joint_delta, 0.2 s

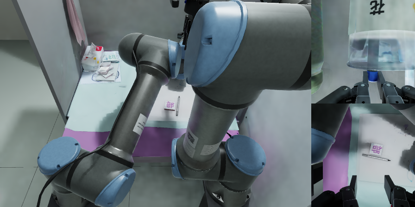R joints 85 -100 97 -80 -82 -98, 395 -126 337, -12 14 -98, 99 4 -12, 42. L joints -115 -156 -63 26 100 176, 849 -223 153, 95 -24 -20, 24 97 -2, 15. Camera -335 6 756, 71 -2 -70, -1 -100 1

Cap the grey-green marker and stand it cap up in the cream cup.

R500500500500500500499 L500493503505500501488
